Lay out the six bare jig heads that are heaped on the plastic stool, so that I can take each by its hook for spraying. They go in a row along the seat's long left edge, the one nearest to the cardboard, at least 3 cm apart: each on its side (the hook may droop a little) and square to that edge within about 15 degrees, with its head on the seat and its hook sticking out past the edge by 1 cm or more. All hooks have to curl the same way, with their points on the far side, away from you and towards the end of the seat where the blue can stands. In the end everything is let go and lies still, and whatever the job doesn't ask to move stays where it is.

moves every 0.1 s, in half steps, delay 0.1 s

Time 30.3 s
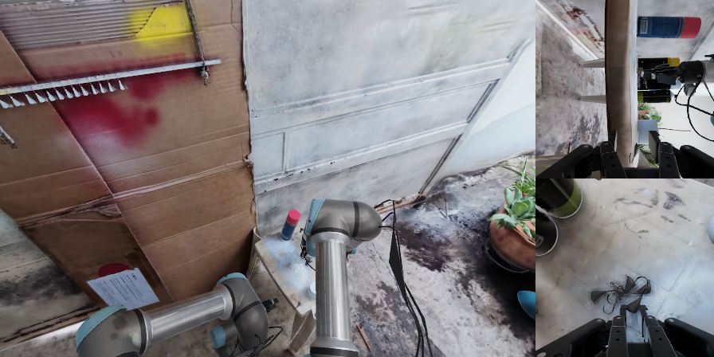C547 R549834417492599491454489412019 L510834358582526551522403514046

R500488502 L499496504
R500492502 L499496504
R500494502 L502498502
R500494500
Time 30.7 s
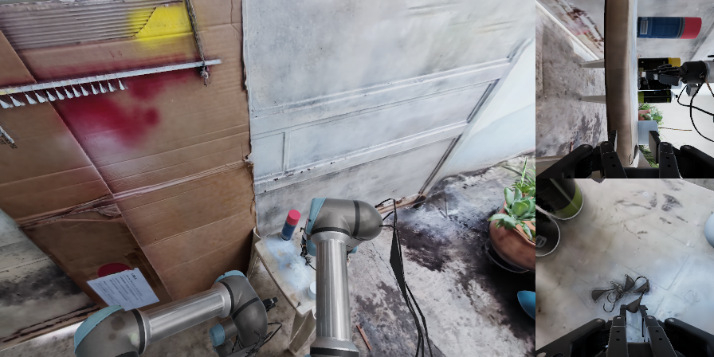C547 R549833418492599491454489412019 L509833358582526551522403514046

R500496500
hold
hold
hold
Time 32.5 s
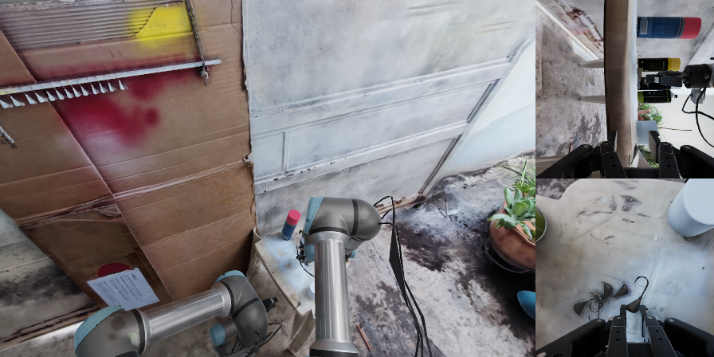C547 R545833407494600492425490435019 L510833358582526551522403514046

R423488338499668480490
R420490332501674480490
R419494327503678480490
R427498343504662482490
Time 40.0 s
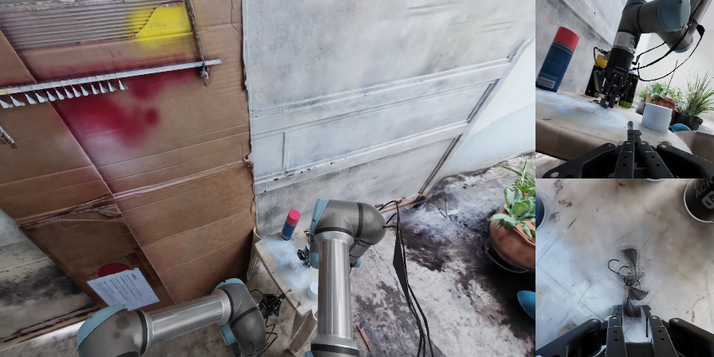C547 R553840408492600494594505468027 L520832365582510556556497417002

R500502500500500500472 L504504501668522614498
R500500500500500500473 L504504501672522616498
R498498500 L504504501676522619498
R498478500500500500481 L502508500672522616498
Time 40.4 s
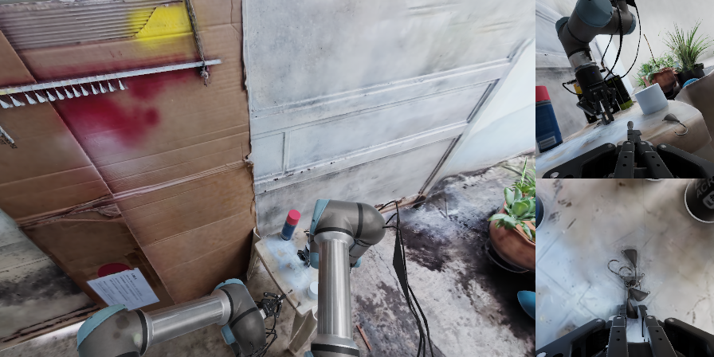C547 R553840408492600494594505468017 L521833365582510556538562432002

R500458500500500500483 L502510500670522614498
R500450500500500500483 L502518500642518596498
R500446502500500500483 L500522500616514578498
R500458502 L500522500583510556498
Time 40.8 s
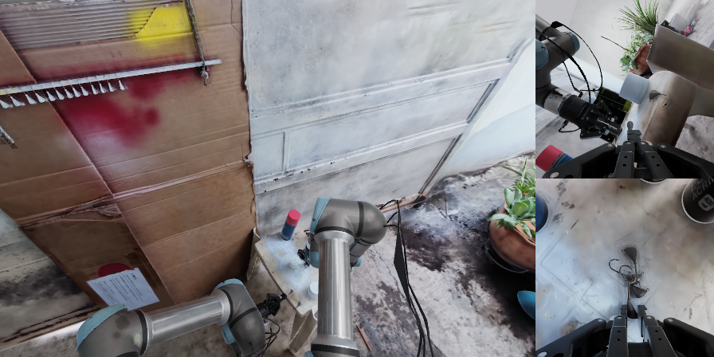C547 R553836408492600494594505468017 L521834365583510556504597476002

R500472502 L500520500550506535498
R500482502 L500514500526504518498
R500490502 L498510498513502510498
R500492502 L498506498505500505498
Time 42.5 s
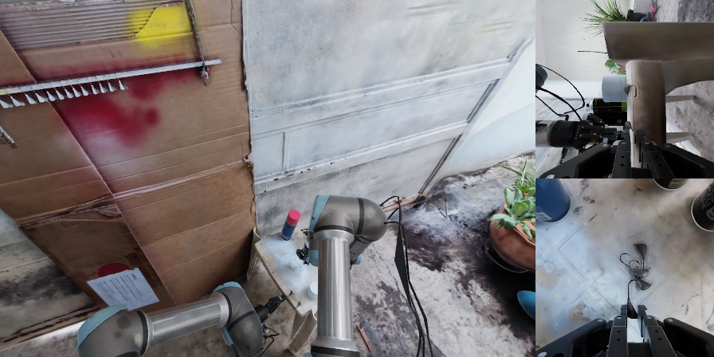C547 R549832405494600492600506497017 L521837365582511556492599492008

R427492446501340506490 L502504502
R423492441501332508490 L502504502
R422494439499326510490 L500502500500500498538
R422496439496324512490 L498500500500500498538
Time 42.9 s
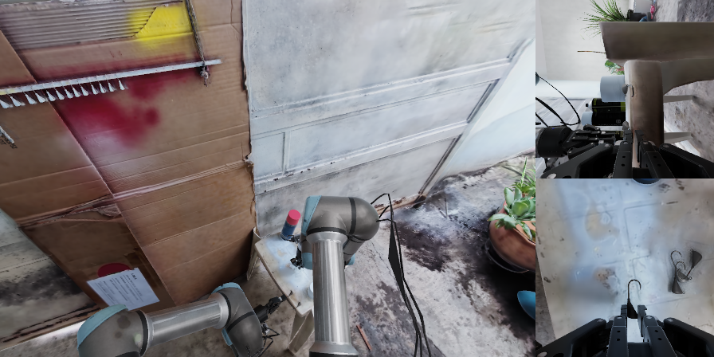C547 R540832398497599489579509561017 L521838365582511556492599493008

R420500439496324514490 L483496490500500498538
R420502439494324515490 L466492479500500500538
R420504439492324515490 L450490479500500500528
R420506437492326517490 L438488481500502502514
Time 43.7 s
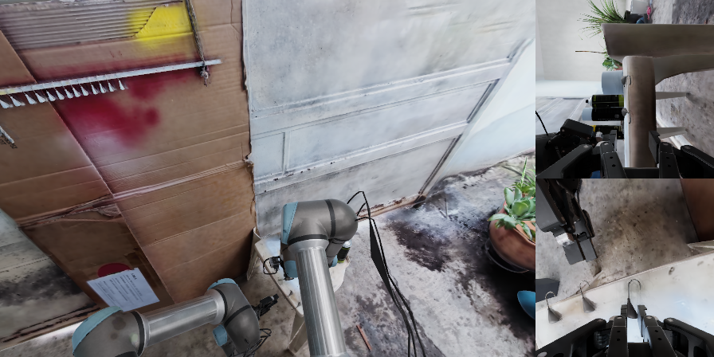C547 R522832386502599484462516591017 L508837366582515555488599491046

R484530484497460504490 L349472645485504524500
R491532489498480502490 L342470654485504524500
R497526494498490502490 L356470640487504522500
R498520498 L372472624487504518500
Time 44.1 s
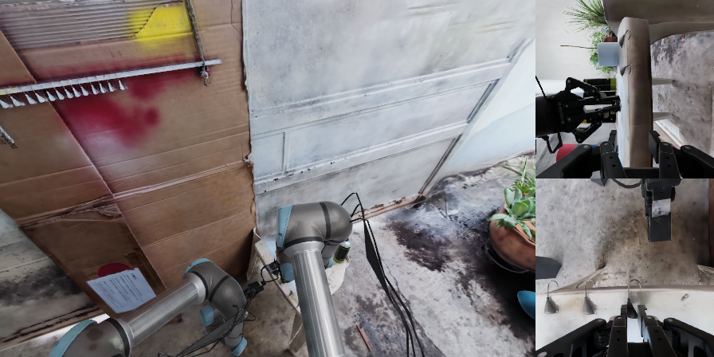C547 R520835384503598483448516584017 L490834383581528552477596485046

R500512498 L407478588492502513500
R500508498 L440482558495502507500
R503506496500500500514 L465488536
R503504496500500500509 L483490520
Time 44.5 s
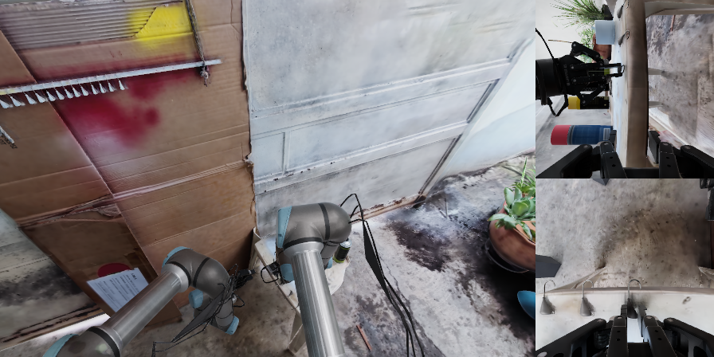C547 R520836384503598483447516583017 L479832393579534550471594481046

R502502498500500500509 L492492513
R502502498500500500509 L497494508
R502500498500500500508 L499494506
L499496504
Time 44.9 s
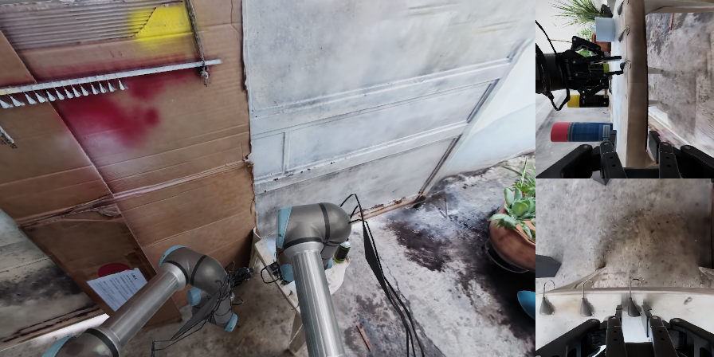C547 R520837384503598483447516583025 L479832394580534550471594481046

L501496504
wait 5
R497492504 L507502491
R497486504 L514502484
R501472510 L543506451503500496500
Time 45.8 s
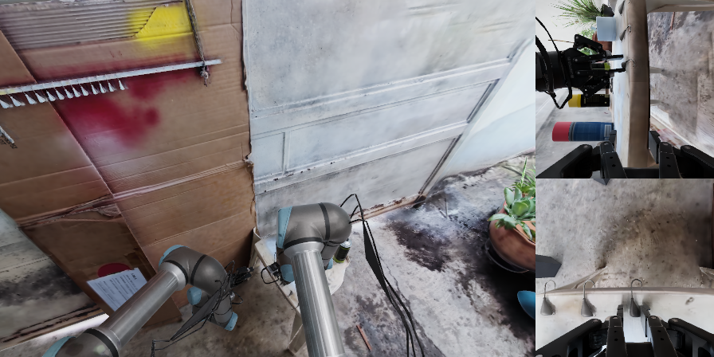C547 R521836383503598483447516583025 L479831395580534550471594482046

R504460515500498500500 L572510419505500495500
R529466542501488504500 L600516387505500491500
R553474568501478510500 L620518363508500489500
R587488603502466516500 L610516374506500489500
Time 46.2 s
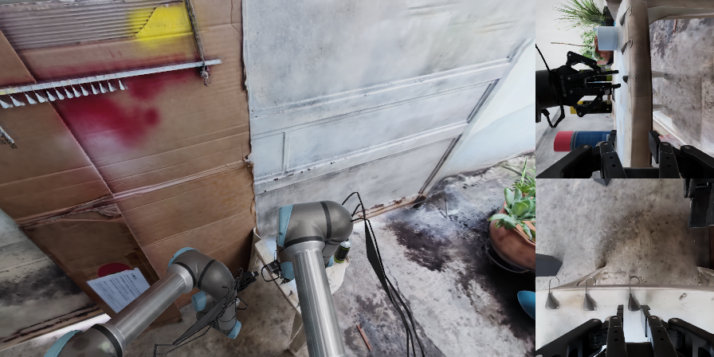C547 R522833386503598483445516582025 L489832385581531551474595484046

R611496634503456521500 L592514391505500491500
R631504653505450523500 L561510424503500492500
R641514663507444525500 L537506453
R649520666509442525500 L518504472
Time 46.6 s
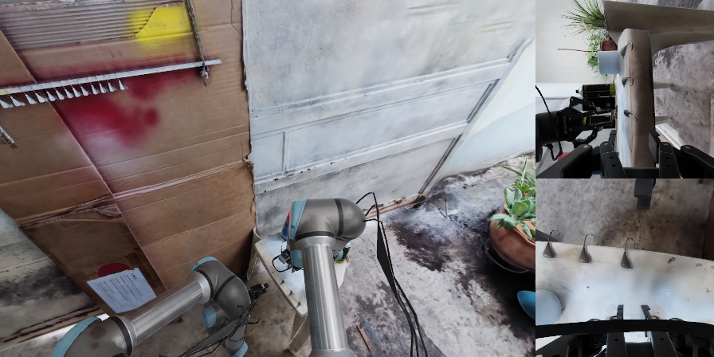C547 R535832403497599484430509570025 L500833373582526551478596486046

R652524670509442525500 L508504485
R642526659509446523500 L501504492
R631526647509450523500 L499504496
R600520609508462517500 L498502498
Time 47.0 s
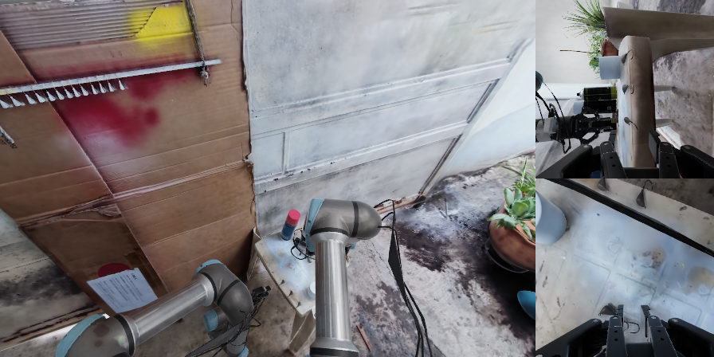C547 R554835425490599487413498550025 L501834372582526551478597486046

R570516576504472513500
R542510544503484508500
R523506523501490504500
R511504510
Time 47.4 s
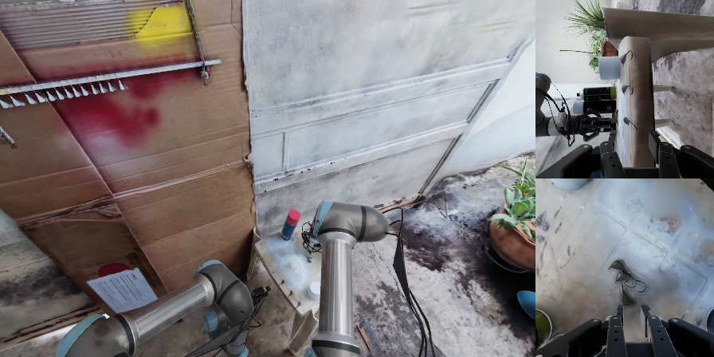C547 R561836432487598487410493542025 L501834371582526551478597486046

R506504503
R502504500
hold
hold
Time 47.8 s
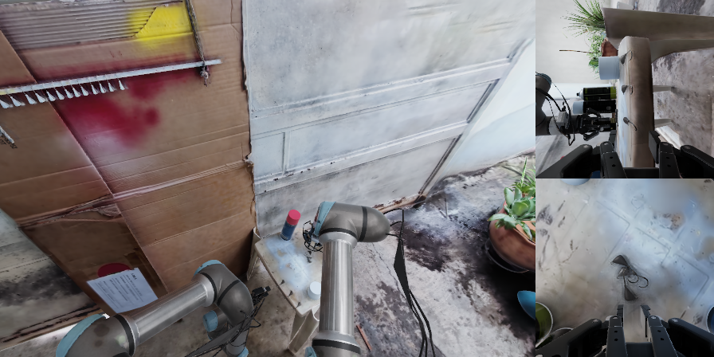C547 R562836433487598488409493541025 L501834371582526551478597486046

hold
hold
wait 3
R499498496500500500508 L500502500503500496500
R497498492500500500508 L500504500505498493500
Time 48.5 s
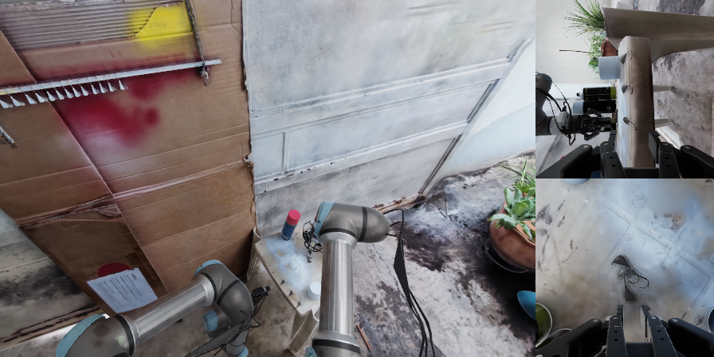C547 R562837432487598487409493541025 L501834372582526551478597486046

R492504483500502500508 L502508502510496483500
R489508476500502500508 L502514502515496476500
R489518480 L516514512515496476500
R488528484 L531514522513496480500
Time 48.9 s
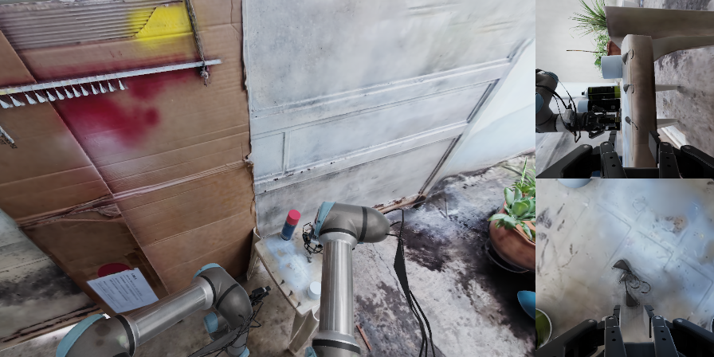C547 R561838430486598487409493542034 L502835373583516554487599492046

R489532488 L548514533508498487500
R491536489 L561514541505498493500
R495526495 L559512538
R496518497 L554510534
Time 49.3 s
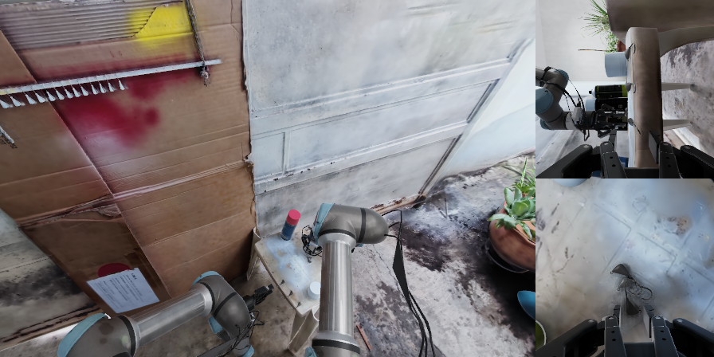C547 R560842428486598487409493542034 L508836377583510555491599495046

R496510499 L537508523
R498504500 L524506515
R498502502500498500466 L511504508
R498502502500498500466 L506504503
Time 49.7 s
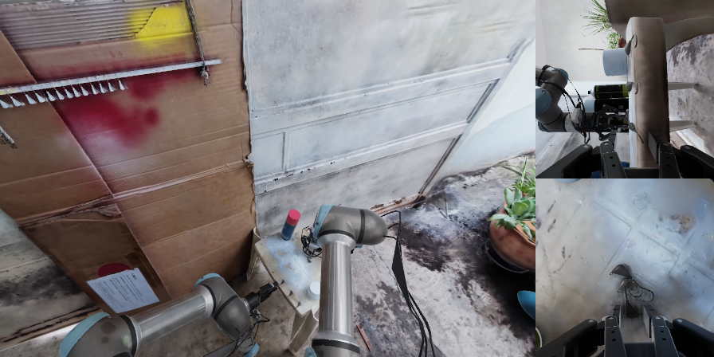C547 R560843428486598487409493542034 L512836379583510555491599495046

R498500502500500500466 L502502500498500500460
L500502498498500500460
R498478500500500500475 L498500498498500500460
R500460500500500500482
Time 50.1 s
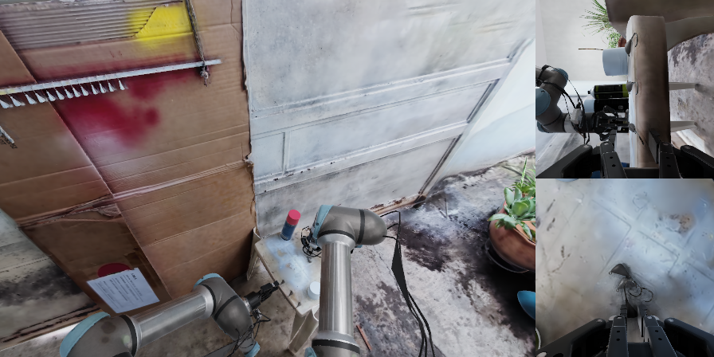C547 R559843428486598487409493542018 L512836380583510555492599494037

R500450500500500500482 L498498498500500502464
R502446502502500500482 L500498500500500500478
R502458502 L500494502500500500493
R502472502 L502492502502500500494
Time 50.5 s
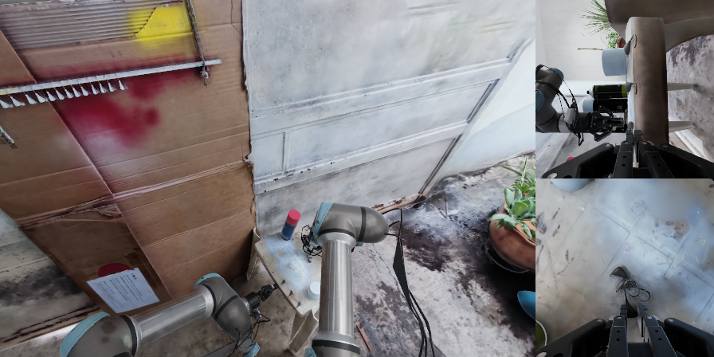C547 R559838428486598487409493541018 L512837379583511555491599494003

R501482504 L500492502
R501488504 L500492502
R501492504 L500494500
R501494504 L500496500
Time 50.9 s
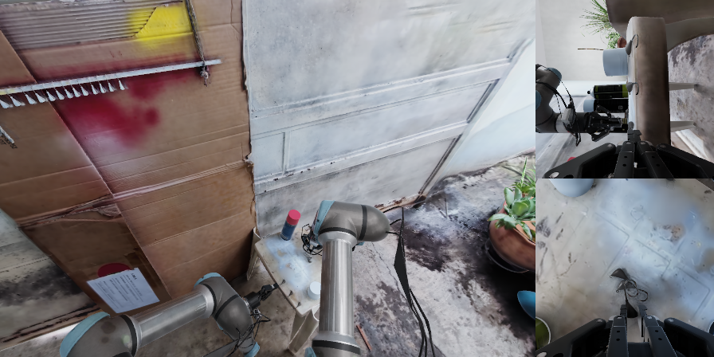C547 R559836428486598487409493541018 L512836379583511555491599494002

R502494502
R502496502
hold
hold
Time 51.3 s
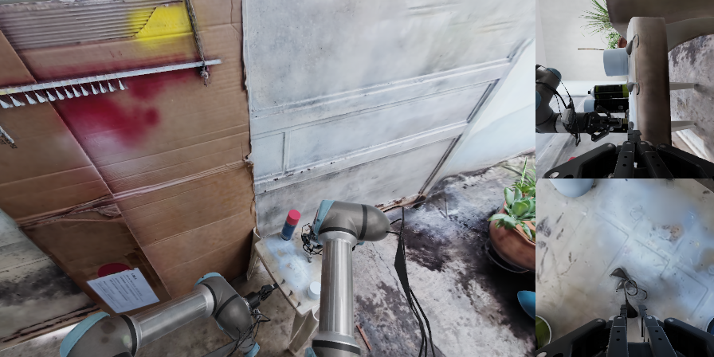C547 R559835428486598488409493541018 L512836379583511555491599494002

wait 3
R493500493498504498490
R484500488498508498490 L500500498500496500498
R444494464499524492490 L499502494500492500498
R409490441500538488490 L497502492500488500498
R370486416500554484490 L497504492500488500498
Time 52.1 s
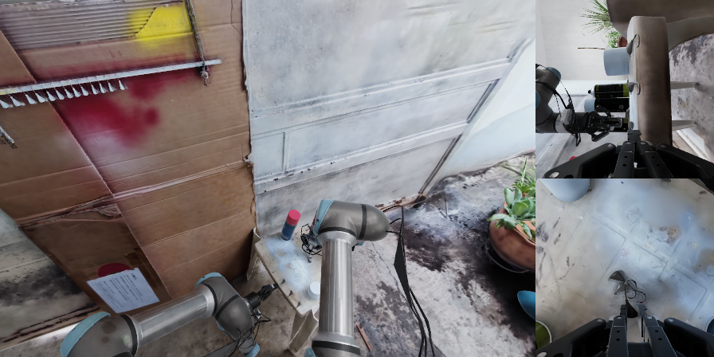C547 R554835425488599488413495549018 L512836379581510557491599495002

R342484398503566480490 L497506492500490500498
R324486385503574478490 L497508494500494500498
R315488378505580478490 L497510494
R317492378507580481490 L497508495
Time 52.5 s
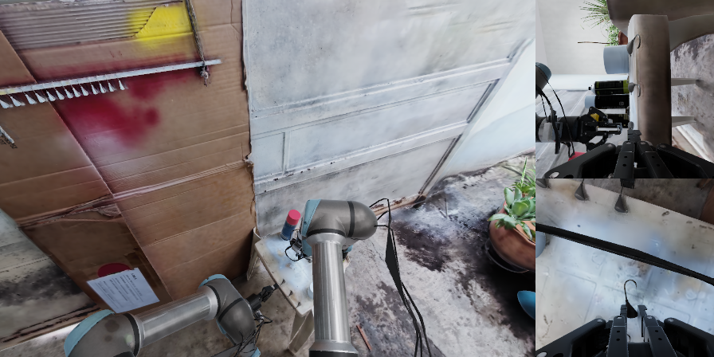C547 R534833412494599492431501572018 L512836378579510560491599494002

R320494381507578481490 L498506498
R354500403506564485490 L498504498
R387504424506548489490
R426514450503532492490
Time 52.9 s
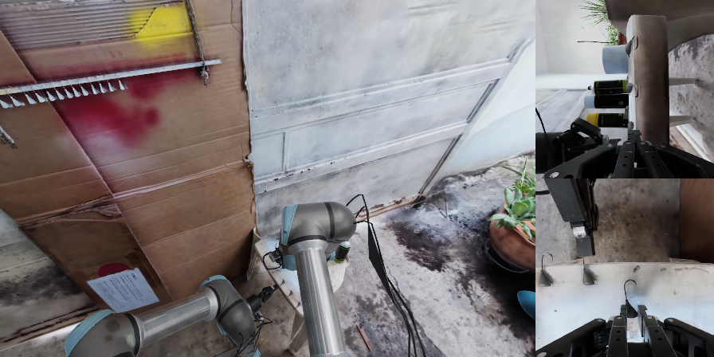C547 R517833401498600495452503588018 L512836378579510560492599495002

R458522470503518496490
R476528483500510498490
R490532486
R495524493
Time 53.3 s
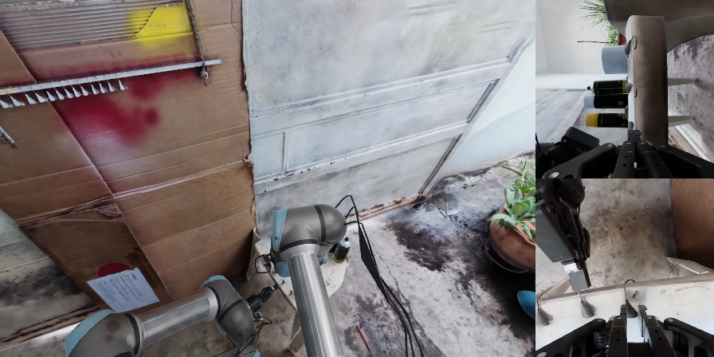C547 R512836398499600497459503591018 L512837378579510560492599494002

R497518495
R499512496
R499508496
R499506496500500500514
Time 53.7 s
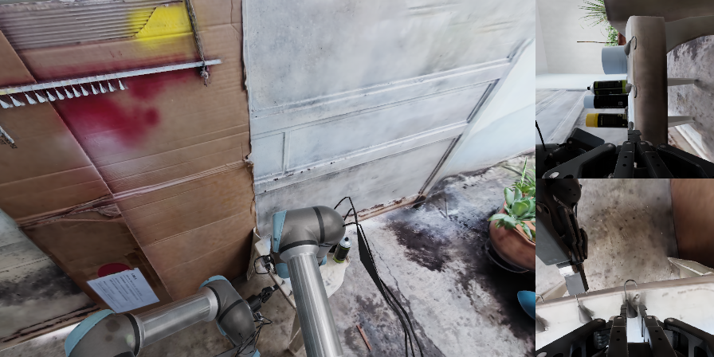C547 R512837397499600496460503591018 L512837378579510560492599494002

R499504496500500500508
R501502496500500500508
R500502498500500500508
R500500498500500500507
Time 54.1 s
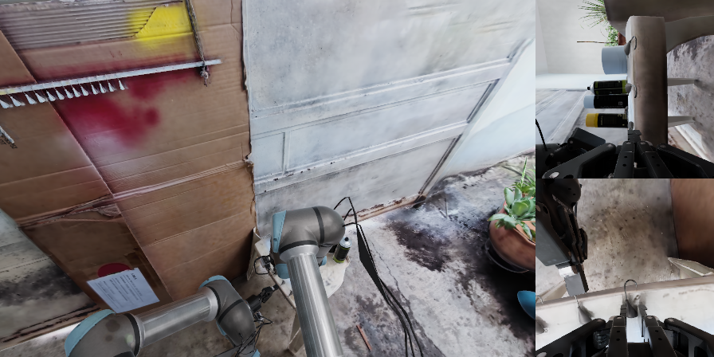C547 R512837397499600497460503591027 L512837378579510560492599494002

hold
hold
hold
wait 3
R500492502 L500500502500500500514
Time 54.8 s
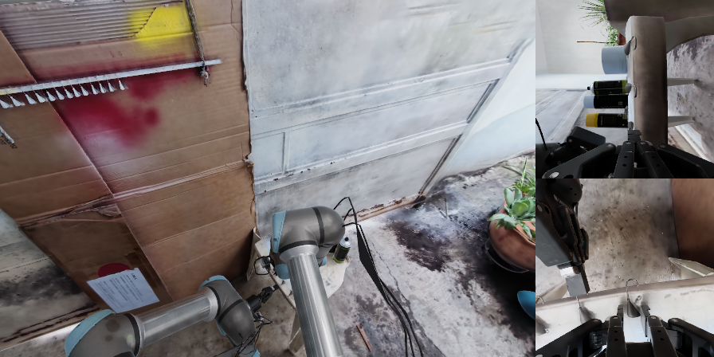C547 R512837397499600496460503591025 L512837378579510560491599494002

R500486502 L500502502500500500505
R503472505500502500500 L500504500500500500505
R505458507500506500500 L500504500500500500505
R533462513498534500500 L500506498
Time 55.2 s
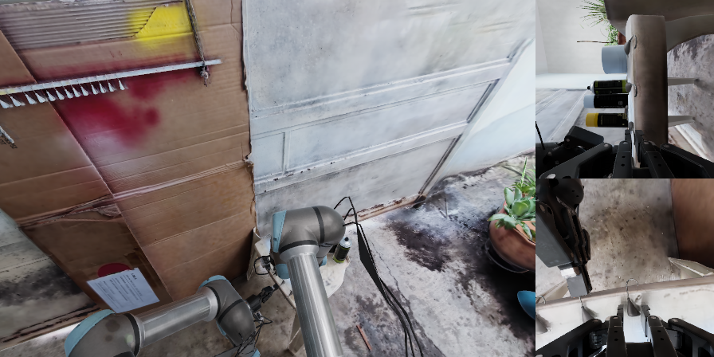C547 R512835397499600496461503592025 L512837378579510560492599494009

R560470518498562500500 L498506498
R597480527496602501500 L497506495500500500539
R624486535494632501500 L497504495500500500539
R646492540492652501500 L480502483500500500539
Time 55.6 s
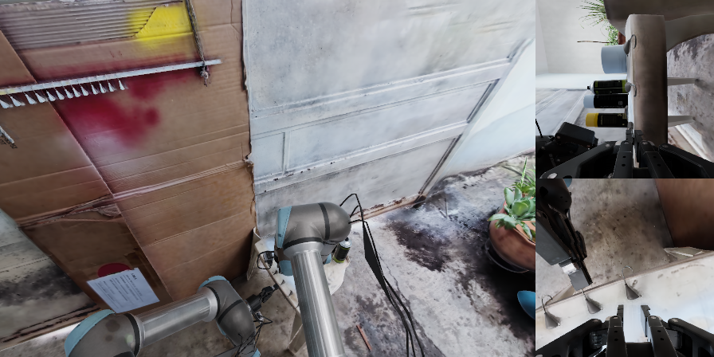C547 R520832399498600496488504599025 L512837378579510560492599494007

R658496544490666501500 L465498473500500500539
R663502545486672498500 L449496473498500502529
R665506547484674498500 L438494477497500504515
R659510546484668498500 L419488519495504509500
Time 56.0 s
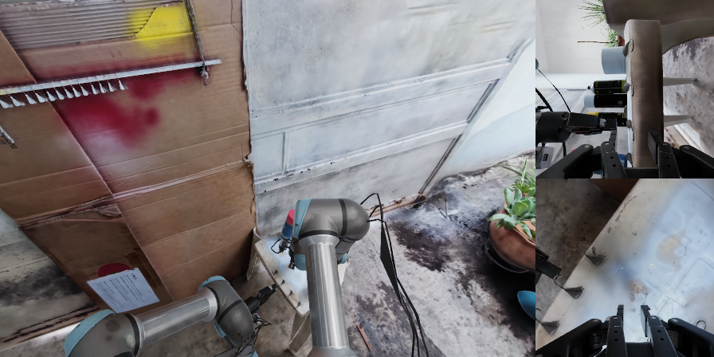C547 R538832404495600493554508584025 L507837375579511560491599494046

R654512543484660496500 L403482559492506513500
R621514531486626498500 L383478601487508518500
R592510523488594498500 L365476631483510520500
R557508512492560499500 L353472647483510522500
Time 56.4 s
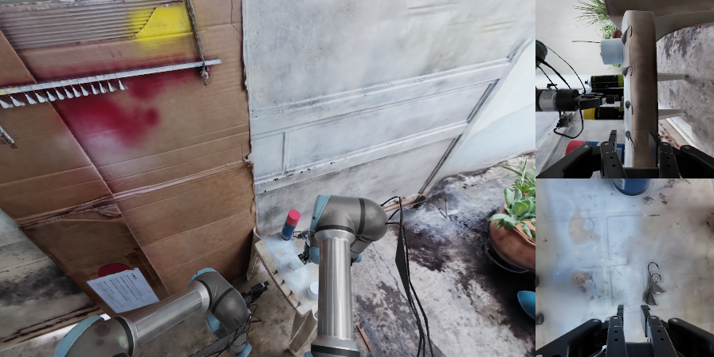C547 R555833409491599492592511536025 L496836383580518558485598491046

R533506507496534499500 L345470657481510524500
R518504502498518500500 L357472642483510522500
R508502501498508500500 L374474626485508518500
R504502501 L409480591488506513500
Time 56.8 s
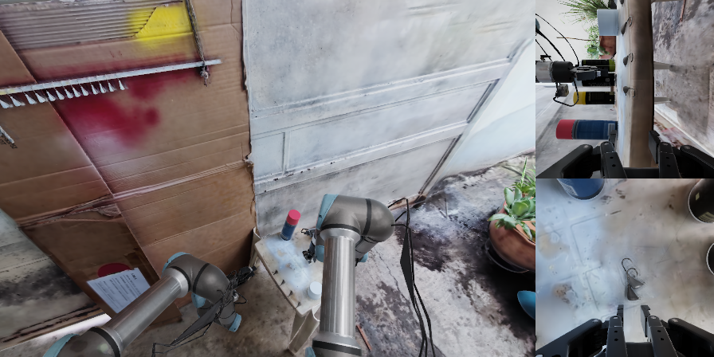C547 R559833410490599491597511523025 L479833401580530553475595484046

L439486560493504509500
L465490534495502505500
L481494518
L491494509
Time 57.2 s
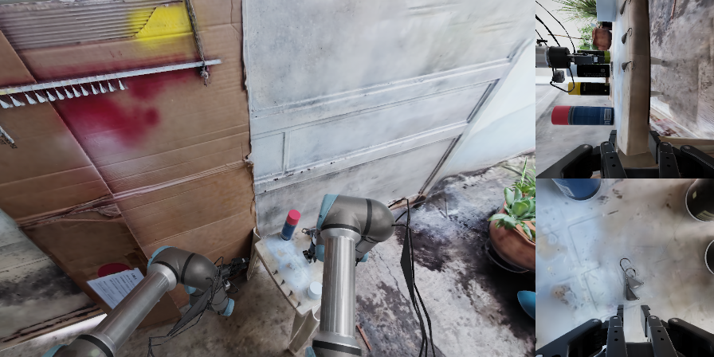C547 R559834410490599491597511522025 L471832408579534551471594482046

L495496505
L499496504
hold
hold
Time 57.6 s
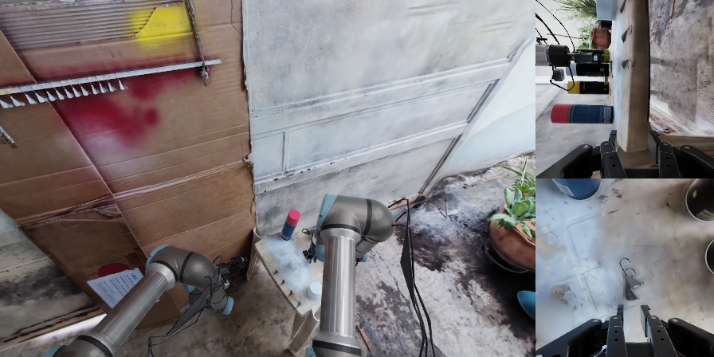C547 R559834410490599491597511522025 L471831409579535550471594481046

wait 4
R499500504
R499500508
R496508516
R493516523
R491528519
R490538513
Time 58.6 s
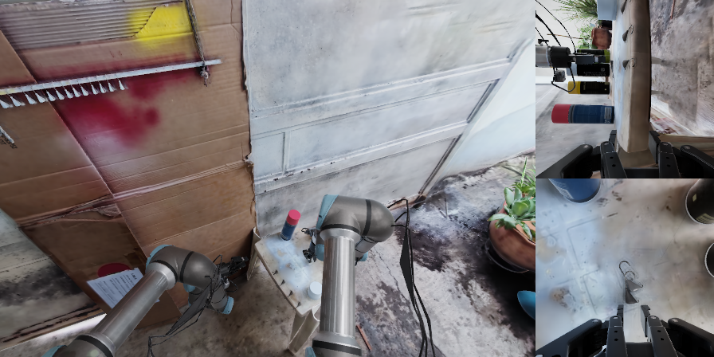C547 R559835412490599491597511522025 L471831409579535550471594481046

R493540507
R494538503
R496530501
R496520499
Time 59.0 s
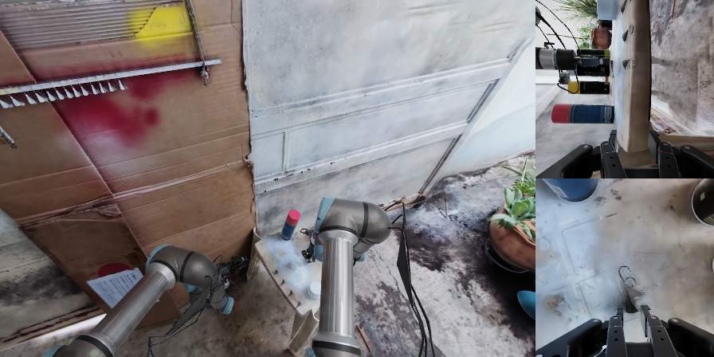C547 R558839413490599491597511522025 L471831409579535550471594481046

R498512500
R498506500
R498504502502500500474
R498502502502500500474
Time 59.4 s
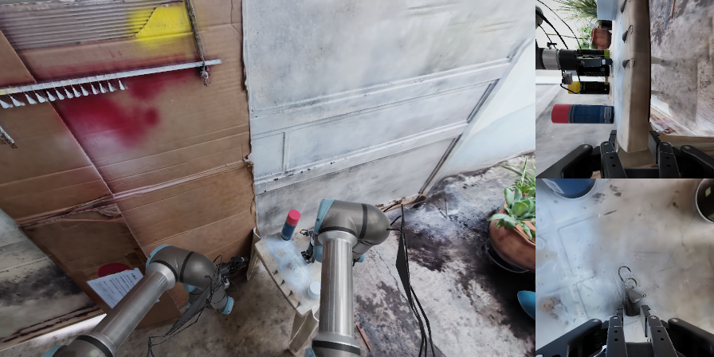C547 R558841413490599491597511522025 L471831409579535550471594481046

R498500502502500500474
hold
R498478498500500500482
R500460498500500500482
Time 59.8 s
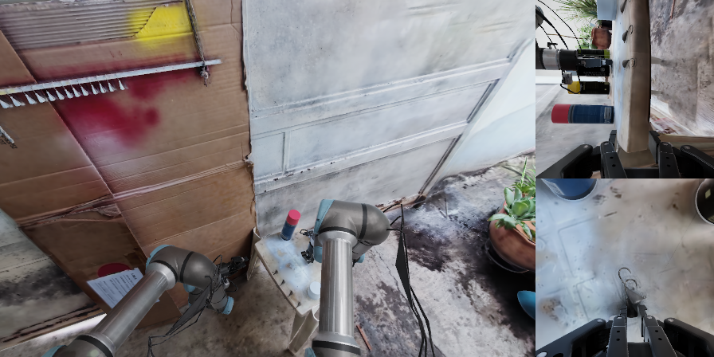C547 R558841413490599492597511522018 L471831409579535550471594481046

R500450498498500500482
R502446502
R502458502
R502472502
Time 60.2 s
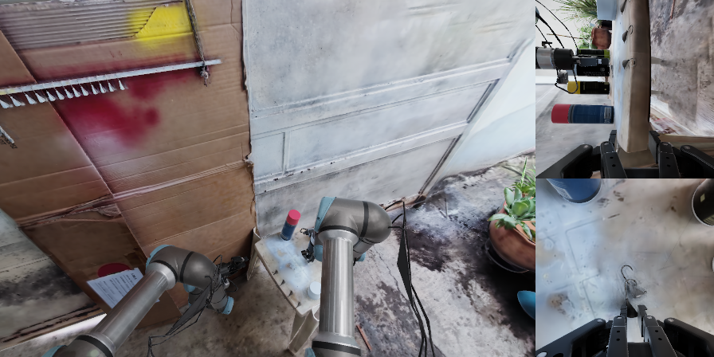C547 R558835412490599491597511522018 L471831409579535550471594481046

R502482502
R502488502
R502492502
R502494502
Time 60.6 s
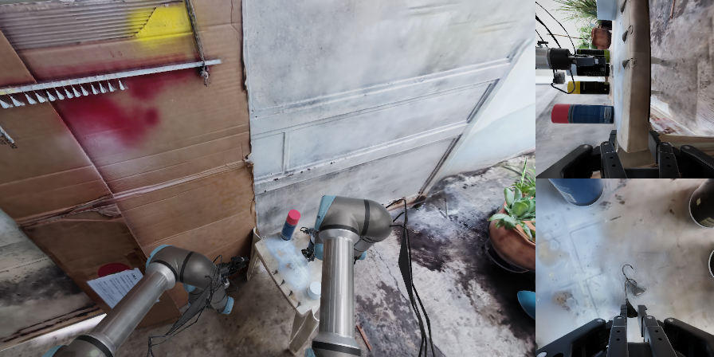C547 R558834412490599491597512522018 L471831409579535550471594481046

R502496502
R502496502
hold
hold
